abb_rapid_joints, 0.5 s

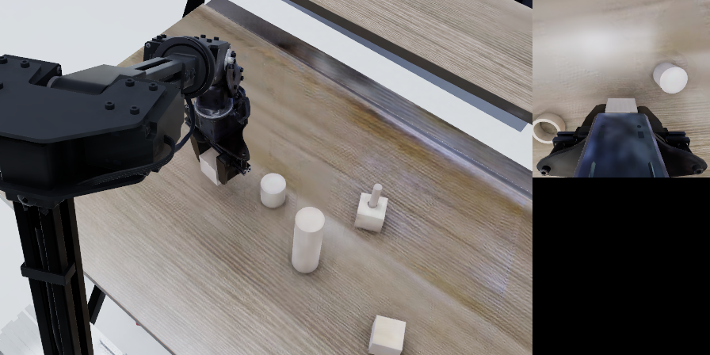R joints 26 20 17 1 53 33, 298 144 51, -1 0 -100, -14 -99 0, 29. Camera 15 -153 602, 45 36 -82, 63 -78 0
MoveAbsJ [26.0,19.7,17.4,1.0,53.3,33.1], vmax, fine, tool0;
g_MoveTo 29.1;

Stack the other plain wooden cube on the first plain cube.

MoveAbsJ [8.8,-6.0,48.5,0.6,47.7,-1.6], vmax, fine, tool0;
g_MoveTo 0.0;
